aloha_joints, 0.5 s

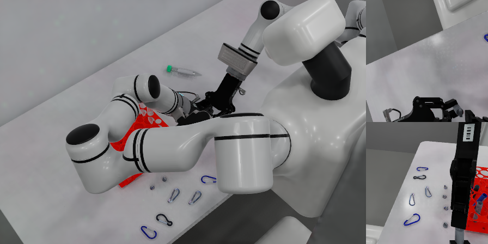R joints 26 105 -105 -76 77 74 -79, 291 -31 101, -2 67 -74, 100 8 4, 12. L joints -51 -81 -36 -92 87 -44 147, 286 0 145, -1 -60 -80, 32 76 -57, 27. Camera -217 565 1118, 43 -42 -80, -70 -72 0
[-0.895, -1.421, -0.625, -1.601, 1.520, -0.767, 2.569, 0.43, 0.458, 1.830, -1.839, -1.319, 1.336, 1.293, -1.376, 0.18]

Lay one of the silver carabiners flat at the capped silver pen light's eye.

[-0.937, -1.300, -0.529, -1.781, 1.706, -0.841, 1.528, 0.45, 0.857, 1.860, -2.059, -1.181, 1.126, 1.348, -1.623, 0.00]
